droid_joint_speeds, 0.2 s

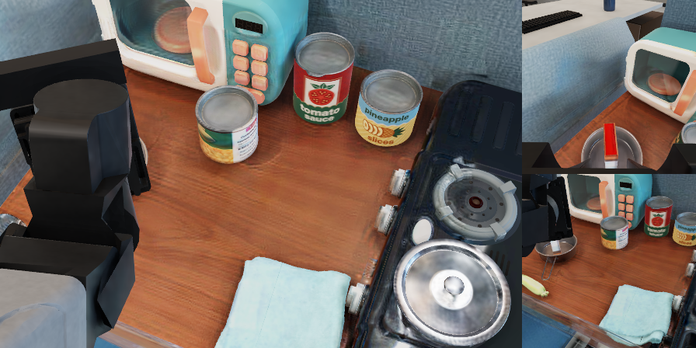R joints 15 61 23 14 -23 -9, 290 140 90, 71 59 -38, 64 -77 -1, 40. Camera 7 -145 579, 54 22 -81, 37 -93 0

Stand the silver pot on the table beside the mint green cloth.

[0.05, -0.28, 0.14, -0.54, 0.32, 0.10, 0.46]
